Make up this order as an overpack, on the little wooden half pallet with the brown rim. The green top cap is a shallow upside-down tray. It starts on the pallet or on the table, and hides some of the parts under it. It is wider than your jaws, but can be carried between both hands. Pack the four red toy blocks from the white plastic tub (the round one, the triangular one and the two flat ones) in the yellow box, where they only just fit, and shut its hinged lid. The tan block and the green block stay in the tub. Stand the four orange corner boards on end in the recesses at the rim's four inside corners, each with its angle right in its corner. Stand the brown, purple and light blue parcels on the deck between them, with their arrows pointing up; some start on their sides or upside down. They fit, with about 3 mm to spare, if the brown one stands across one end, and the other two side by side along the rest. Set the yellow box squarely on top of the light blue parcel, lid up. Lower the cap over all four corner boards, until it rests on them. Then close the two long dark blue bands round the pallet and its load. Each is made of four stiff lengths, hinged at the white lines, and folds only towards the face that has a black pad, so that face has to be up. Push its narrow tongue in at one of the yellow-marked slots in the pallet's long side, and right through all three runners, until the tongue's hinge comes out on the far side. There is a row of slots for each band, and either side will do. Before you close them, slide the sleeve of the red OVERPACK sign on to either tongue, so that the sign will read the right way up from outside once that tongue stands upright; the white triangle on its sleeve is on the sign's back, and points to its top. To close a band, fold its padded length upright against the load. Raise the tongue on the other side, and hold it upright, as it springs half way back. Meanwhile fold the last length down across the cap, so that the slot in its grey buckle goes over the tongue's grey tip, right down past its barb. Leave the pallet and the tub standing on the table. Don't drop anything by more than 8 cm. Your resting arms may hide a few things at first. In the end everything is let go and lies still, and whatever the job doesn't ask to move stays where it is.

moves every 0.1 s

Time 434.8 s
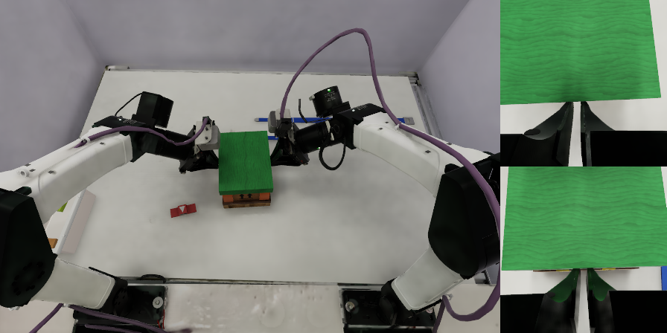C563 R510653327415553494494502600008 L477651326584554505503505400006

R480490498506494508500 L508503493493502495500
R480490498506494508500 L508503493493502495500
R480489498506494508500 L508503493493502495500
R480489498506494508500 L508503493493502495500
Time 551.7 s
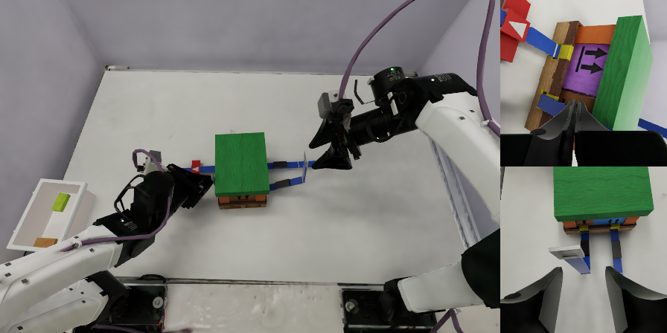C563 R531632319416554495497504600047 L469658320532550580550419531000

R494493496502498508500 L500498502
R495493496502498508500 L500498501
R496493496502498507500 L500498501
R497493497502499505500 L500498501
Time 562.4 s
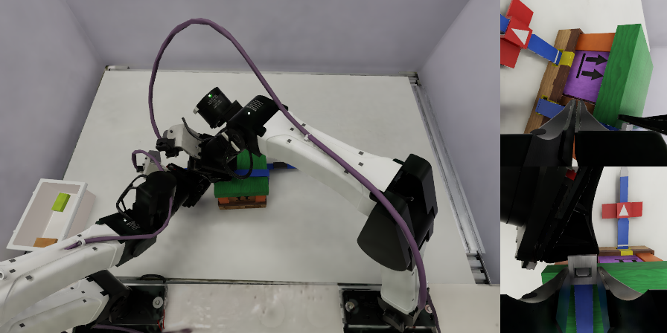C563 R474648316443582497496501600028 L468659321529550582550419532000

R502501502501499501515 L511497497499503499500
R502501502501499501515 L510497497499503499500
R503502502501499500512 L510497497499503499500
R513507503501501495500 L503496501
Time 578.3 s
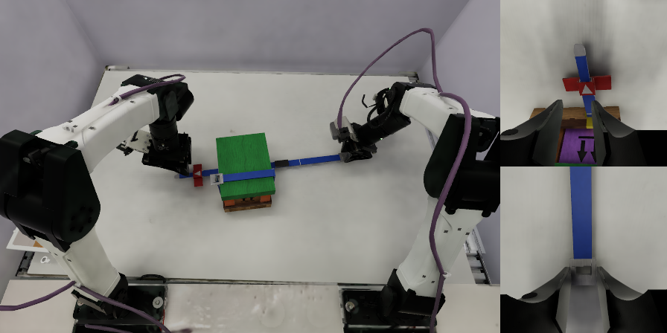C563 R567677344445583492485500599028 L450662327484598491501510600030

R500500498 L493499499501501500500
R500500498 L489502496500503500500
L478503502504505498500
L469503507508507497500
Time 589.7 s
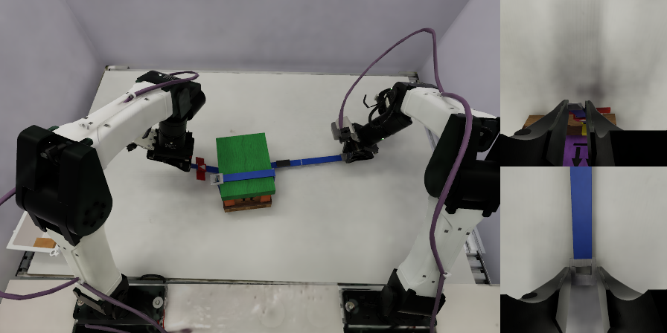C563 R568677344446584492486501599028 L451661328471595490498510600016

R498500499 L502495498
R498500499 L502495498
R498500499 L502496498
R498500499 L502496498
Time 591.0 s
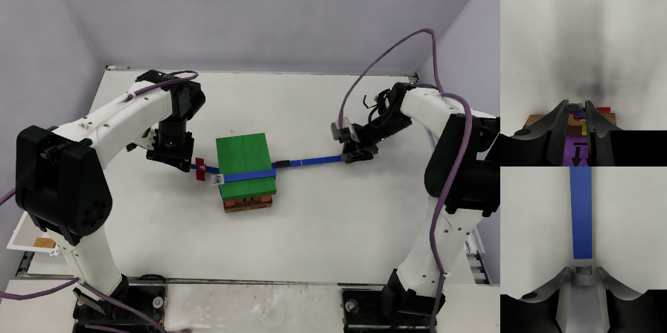C563 R568677344445583491486501599028 L451660328472595489498510599016

L502498500
L502498500
hold
hold
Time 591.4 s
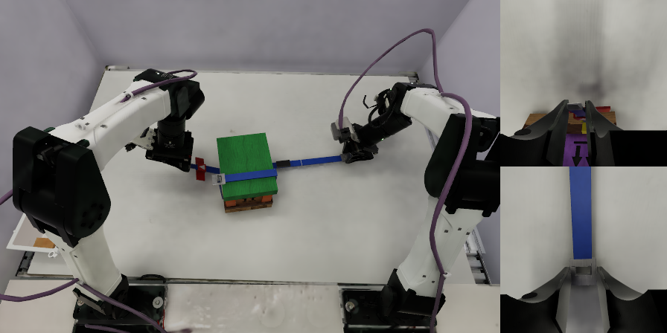C563 R568677344445583491486501599028 L451660328473596490498510599016

L501502501
L501502501
L501502501500501499517
L501502501500501499517
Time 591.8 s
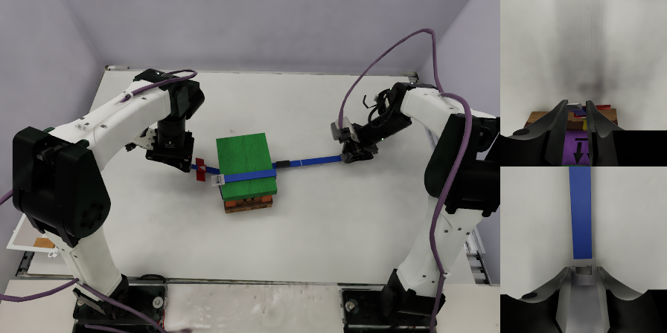C563 R567677344444583492485500599028 L453659327476596488501512599024

L500502502501500500515
R506501497498501498500 L490504507503496507500
R511502496498502496500 L485506509504494509500
R511502496498501496500 L484506509504494509500
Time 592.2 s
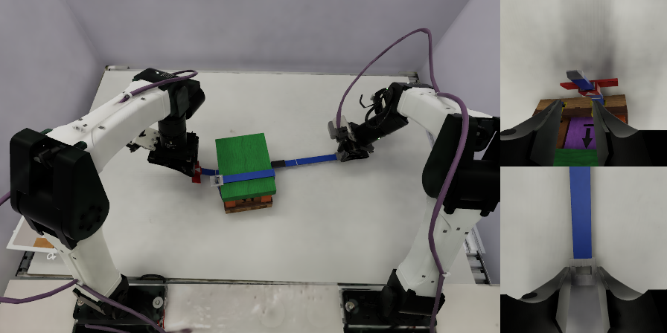C563 R564676345442581492484498599028 L455658325481597488504514599032

R510502496498501496500 L485506509503495509500
R510502496498501496500 L487505508503496508500
R509502496498501496500 L490505505502497507500
R507502497499501496500 L487506503501500505500
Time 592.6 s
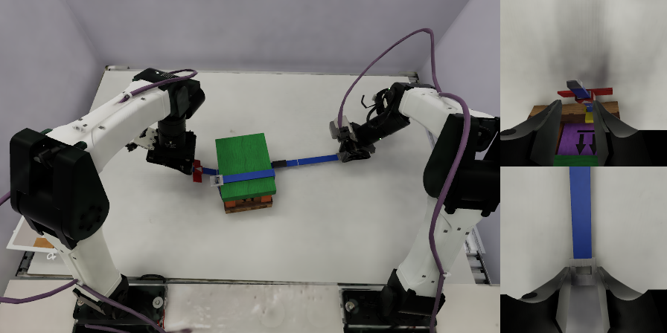C563 R565676344443581492485499599028 L453659327476597490500510599032

R506502498499500496500 L485508501500502503500
R504501498499500497500 L476508502501503500500
R503500499 L467509503502504499500
L465504506509508495500
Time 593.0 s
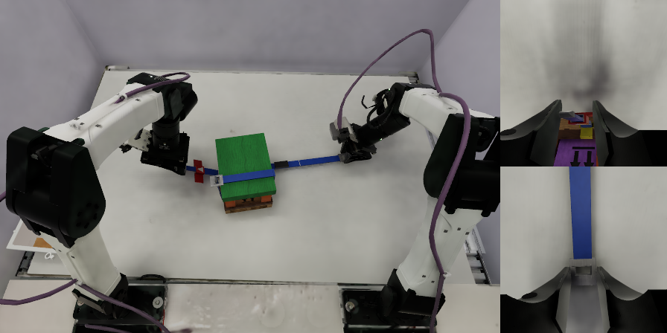C563 R566677344445583491485500599028 L446662328474596490499510600032

L469497511517513492500
L489489514530522484493
L506485519540528477493
L515484519545533475489
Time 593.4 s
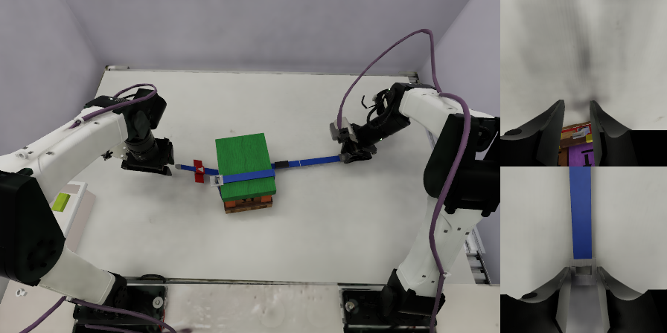C563 R567677344445583491485501599028 L439662327487598515511487598025

L517482522548535476494
L515480523550536479490
L514478522552537481494
L513474519554538482491
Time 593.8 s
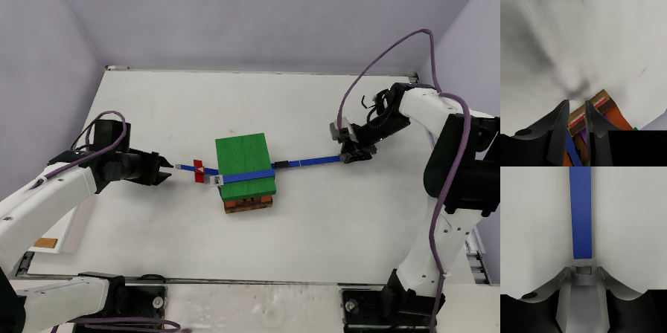C563 R567677344445583491485501599028 L439663327514586549526449582015

L513469516557538483495
L512471511555536483493
L512472506554535483500
L506483507542527488493
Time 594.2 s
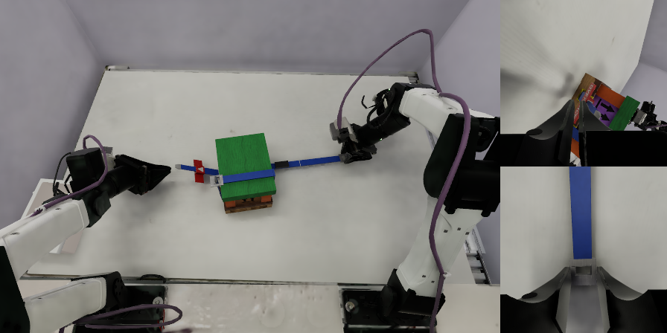C563 R567677344445583491485501599028 L438664329541558571526418552002

L500496509530519492500
L502492507522514497500
L504486505519511500500
L507483501516510501500
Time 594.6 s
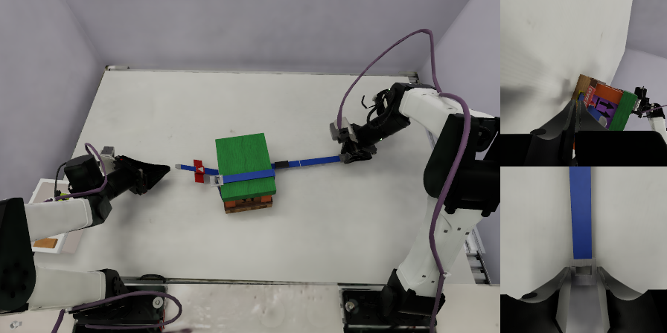C563 R567677344445583491485501599028 L437665331549546574524411540000

L507485499513509502500
L506489497511508501500
L506491496509507501500
L505492496508506501500
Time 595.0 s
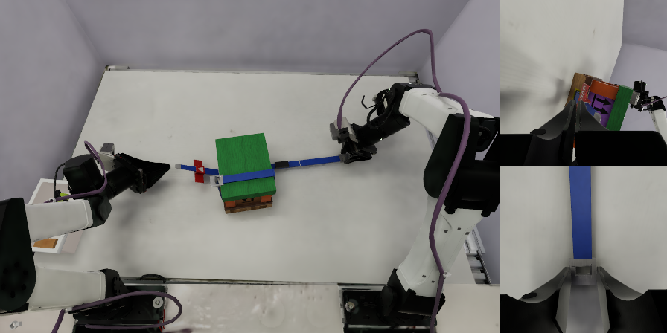C563 R567677344445583491485501599028 L438663331552542575525409533000

L503494497506505501500
L502496499504503501500
L501497500
hold
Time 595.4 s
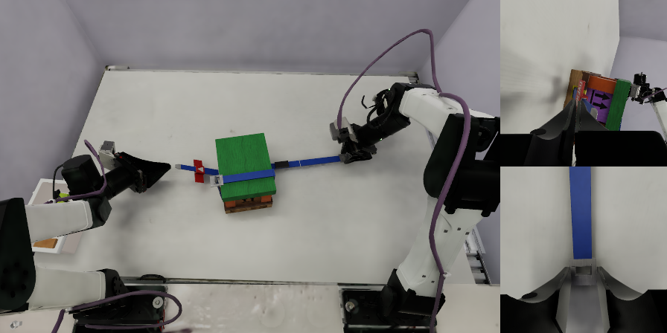C563 R567677344445583491485501599028 L438662331554538575527408527000

hold
hold
R503499501 L504506506499494500500
R505499501 L508511513499489500500
R505500501 L518513513498488500500
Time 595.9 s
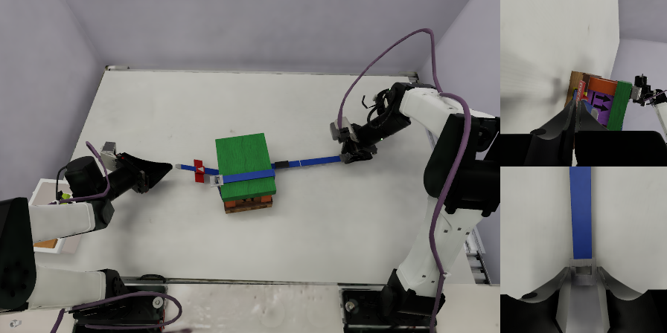C563 R567677343445583491486502599028 L440663331552538576528408527000

R504500502501501500504 L524514513496490499500
R503501503 L519503510496489499500
R501501503 L513494509496487499500
R501501503 L509485510499484500500
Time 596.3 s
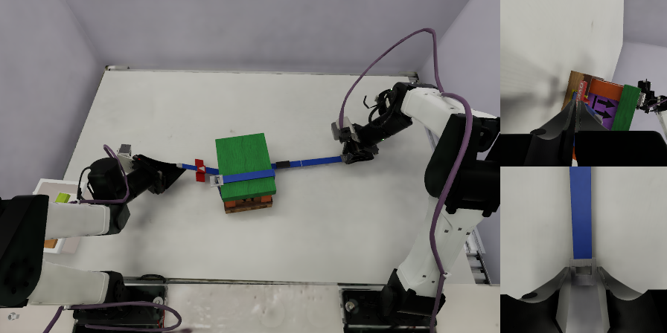C563 R568677343445583490486502599028 L449665332549540577527409531000

R501501503 L509478511503482500500
R501501503 L510474513507481500500
R501501503 L511472514510479499500
R500501503 L512477514510479499500
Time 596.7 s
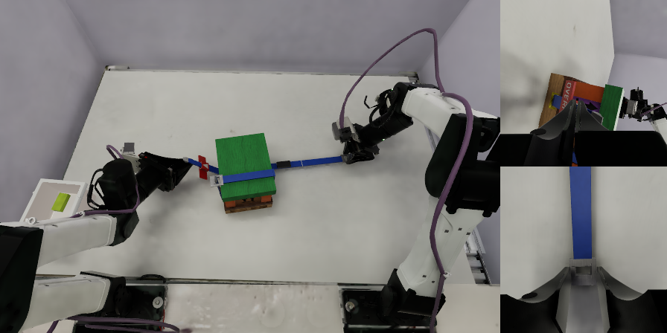C563 R568677343445583491487502599028 L455658333540536584526407527000

R499501503 L514479514510479499500
R499501503 L516479515511480499500
R499501502 L516478515511482499500
L511480515509485499500
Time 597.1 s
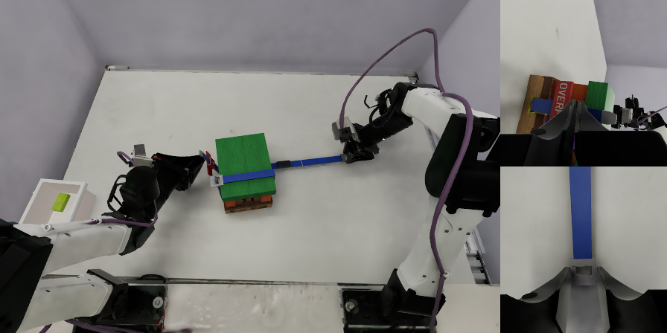C563 R568677344445583491486501599028 L463655333530529591525406522000

L508486513507489498500
L508489511505493498500
L511490509504496497500
L512490507503497497500
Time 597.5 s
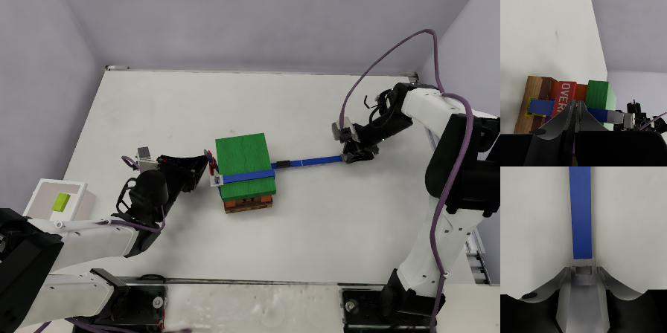C563 R568677344445583492486501599028 L465655333526528592526406521000

L512490507503498497500
L512492506502499497500
L512493506502500497500
L513494506502500497500
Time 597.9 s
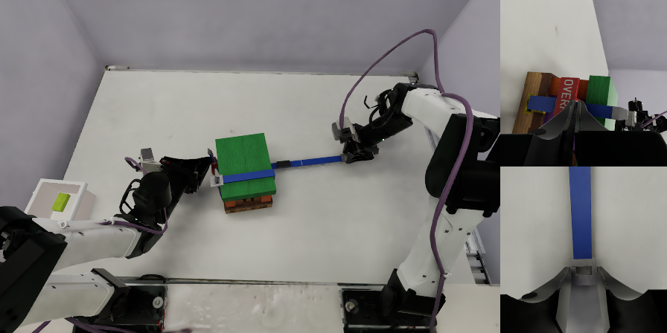C563 R568677344445583492486501599028 L466656332527528592527406521000

L513494505502500497500
L512494506501500497500
L510494506501500497500
L508495506
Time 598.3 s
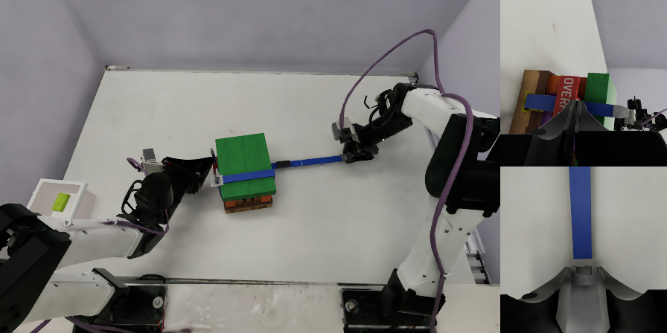C563 R568677344445583492486501599028 L468656332528527592527406520000

L508494507
L508494506
L508495506
L507495506
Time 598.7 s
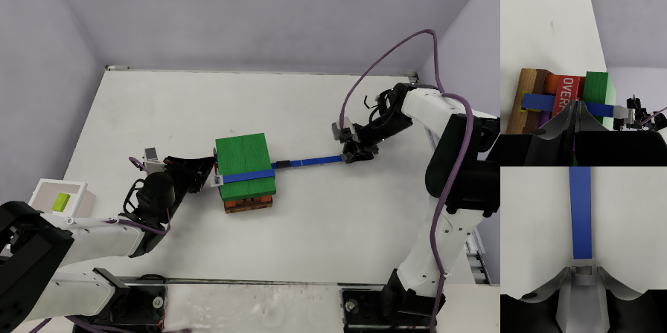C563 R568677344445583492486500599028 L469656332528527592526406520000

L504495505
L501496504
L501496502
L501496502
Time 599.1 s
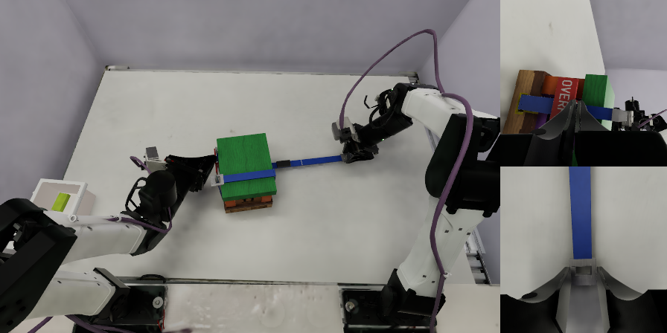C563 R568677344445583492486500599028 L469655333527527592525405520000

L501497501
L501497500
L501497500
L501498500
L501498500
L501498500
L501498500
L501498500
L501498500
L501498500
L501498500
L501498500
L501498500
L501498500
R499487495497500496500 L501498500
R498475491495501493500
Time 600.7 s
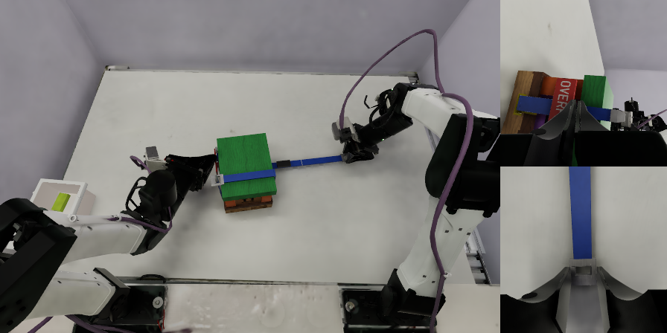C563 R568676344446584492487501599028 L469655334527526592525405520000

R497465491495502492500
R494457492496502493500
R487453492497502495500
R482451492497502496500
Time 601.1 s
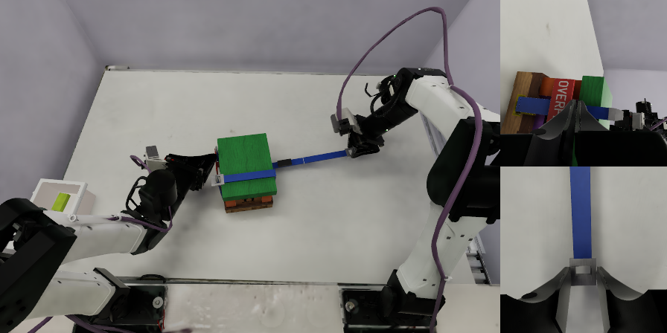C563 R568665343453588491488503599028 L470654334527526593525405520000

R474451492498502496500
R468452492498502497500
R460457491499503498500
R453461491499503500500
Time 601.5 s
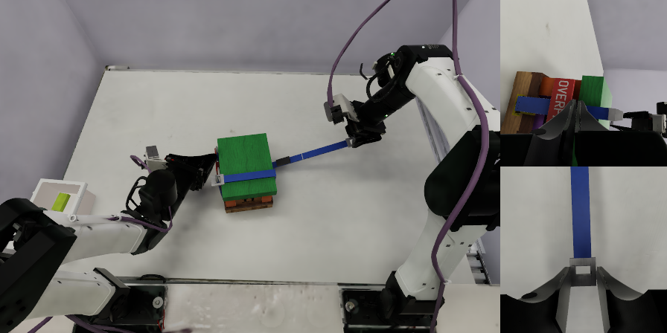C563 R563651342462592494489502599028 L470654334527526593525405520000

R445469490498503501500
R437474490498502503500
R431484489496501506500
R425492488494500509500
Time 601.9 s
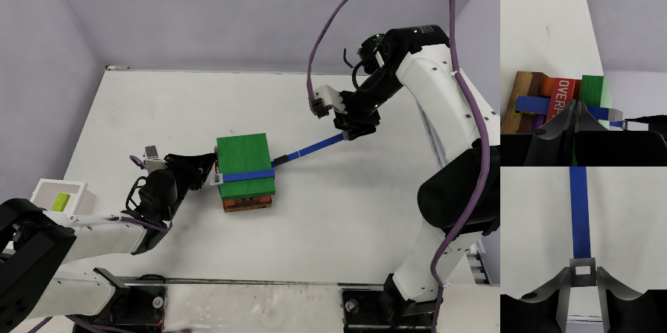C563 R556640341473596498491499600028 L469654334526526593524405520000

R423497488493499512500 L502501498
R421500488492498515500 L503501497
R421503492493495517500 L504502497
R421505496494493519500 L505502496499503500500
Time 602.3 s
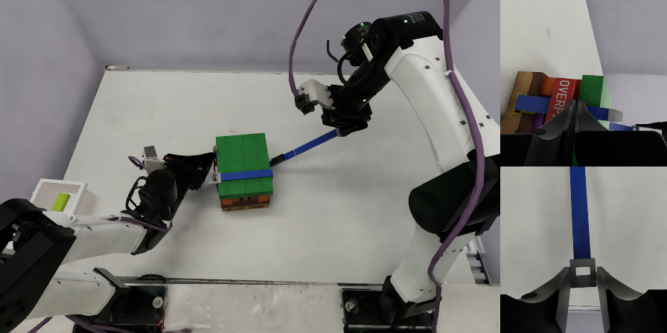C563 R549632339477597502492496600028 L468654335524526593524405520000

R428512498493493520500 L505502496499503500500
R436520499491493519500 L505502496499503500500
R443527500490494518520 L505502496499503500500
R444528501490495518520 L505502496499503500500
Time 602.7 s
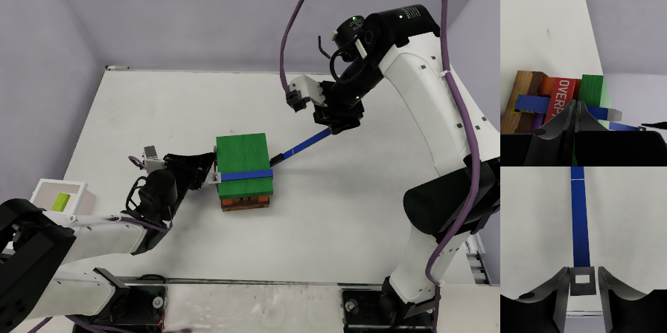C563 R540631338470595500488496599039 L469654334525526593524405520000

R450527501491495516516 L504502497499503500500
R475518505495499509500 L502502498
R493510508498502504500 L501503498
R500505507 L500503499
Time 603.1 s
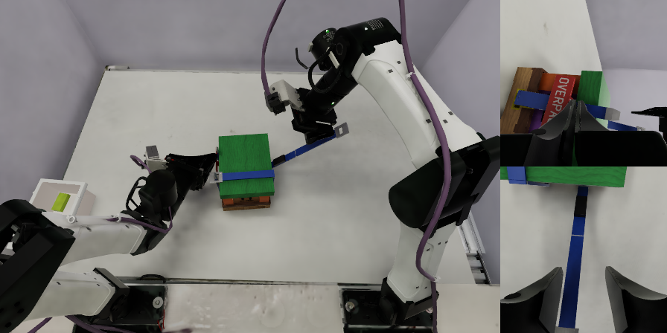C563 R530637338459591493484501599047 L470654334528525593524405519000

R503502505 L499503500
R504501502 L498503500
R503500501 L498503500
R496496502501498507500 L498503500
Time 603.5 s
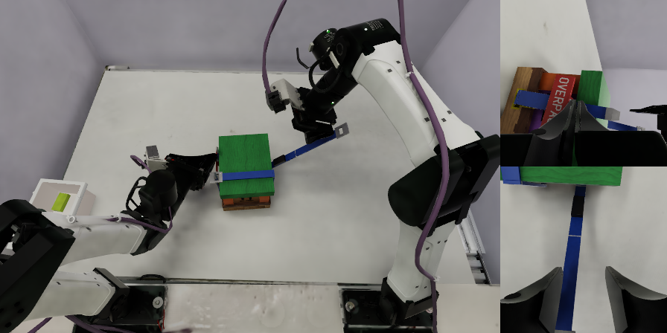C563 R530637339459591493486501599047 L470654334528525593524405519000

R490493503502496514500 L498503500
R489488504501495529500 L498503500
R489484503501493539500 L498503500
R494478501501494546500 L498503500
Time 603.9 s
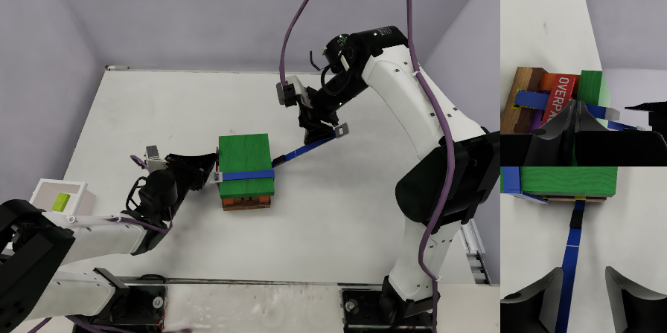C563 R530640340440579489487504599047 L470654334528525593524405519000

R496469500504495549500 L498503500
R500474496501497539500 L498503500
R503484492497498529500 L499503500
R500487492499497518500 L499503499
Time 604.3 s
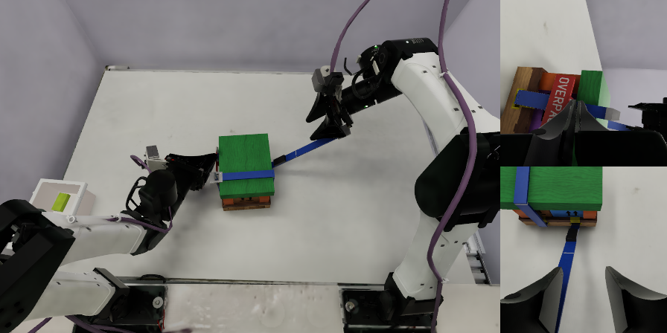C563 R533637342417555490488499599047 L470654334528526593524405519000

R497493489497497511500 L499503499
R494497490497497506500 L499502500
R494499491497497504500 L499502500
R496500491497498503500 L499502500
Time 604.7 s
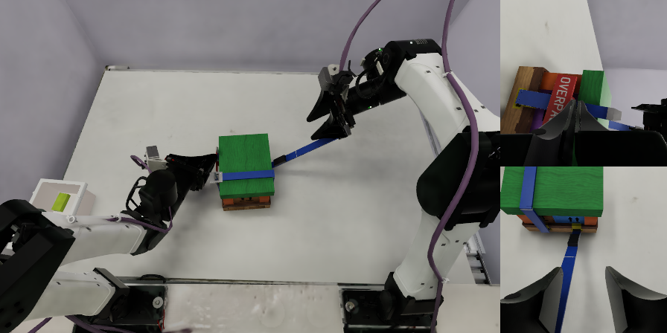C563 R533636341414551490487499599047 L470654334528526592524405520000

R496500492498498503500
R496499493498498502500
R497498495
R498498497
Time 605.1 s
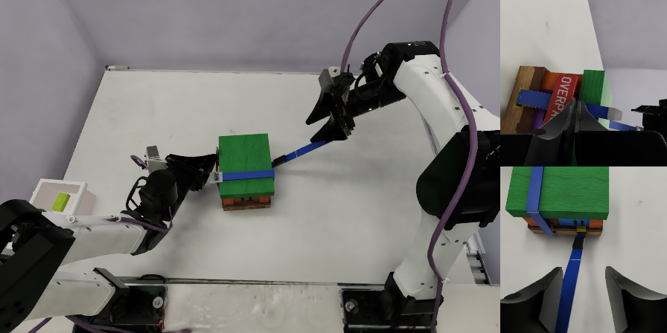C563 R532637339414549487486501599047 L470654333528526592525405520000

hold
hold
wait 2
R498494502 L496500503
R496489502502500499500 L494500507
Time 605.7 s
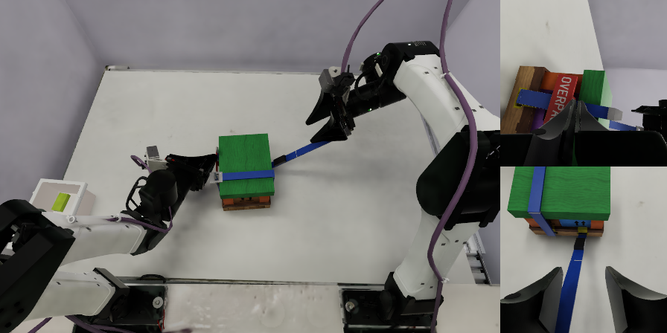C563 R532636339413548487486501599047 L470654333528527592525405520000

R505483500504501494500 L495500507
R515480497504502489500 L497500508
R528486489505503487500 L498500507
R534490483506503486500 L498499507
